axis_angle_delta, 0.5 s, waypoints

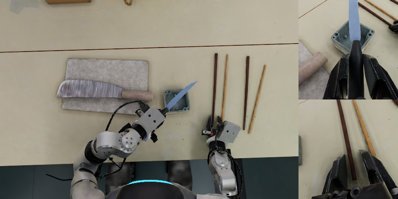R 231 -221 9, 85 -11 -52, -12 -99 1, 23. L 239 -34 87, 54 -61 -59, -75 -66 -1, 20. Camera 148 4 850, 18 0 -98, -1 -100 0

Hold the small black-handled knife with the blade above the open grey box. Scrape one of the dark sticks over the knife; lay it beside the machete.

right position: -0.3 0.5 -0.5; rotation: 0.42 0.66 0.62 1.6; gripper: 0.0
left position: 0.0 0.0 0.0; gripper: 0.0
